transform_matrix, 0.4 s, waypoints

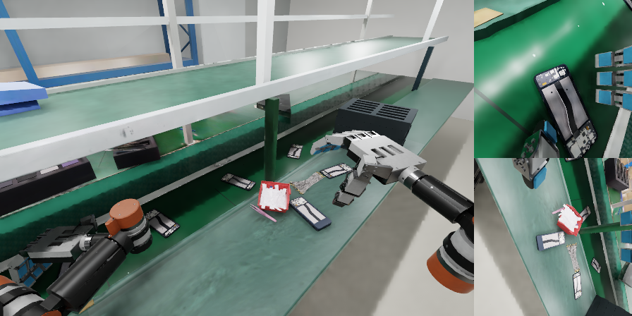R 599 -256 272, 15 15 -98, -96 24 -12, 141, tips -101 -33 150, -163 -199 128, -135 -219 125, -105 -237 123. L 545 530 14, -13 5 -99, -49 87 11, 90, tips -102 51 143, -125 156 144, -98 174 142, -67 185 140. Base. Camera 122 0 649, 85 2 -52, 1 -100 -2
right matrix: -0.216 -0.964 0.154 0.599 -0.960 0.238 0.145 -0.256 -0.177 -0.117 -0.977 0.272; gripper: 0.141; thumb: -0.101 -0.033 0.150; index: -0.163 -0.199 0.128; middle: -0.135 -0.219 0.125; ring: -0.105 -0.237 0.123
left matrix: -0.863 -0.486 -0.135 0.545 -0.496 0.867 0.050 0.530 0.093 0.110 -0.990 0.014; gripper: 0.090; thumb: -0.102 0.051 0.143; index: -0.125 0.156 0.144; middle: -0.098 0.174 0.142; ring: -0.067 0.185 0.140
base: 0.000 0.000 0.000

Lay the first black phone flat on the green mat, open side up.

right matrix: -0.216 -0.964 0.153 0.599 -0.960 0.238 0.144 -0.256 -0.175 -0.116 -0.978 0.272; gripper: 0.142; thumb: -0.101 -0.034 0.149
left matrix: -0.863 -0.486 -0.136 0.545 -0.496 0.867 0.048 0.530 0.094 0.109 -0.990 0.010; gripper: 0.093; index: -0.125 0.155 0.144
base: 0.000 0.000 0.001
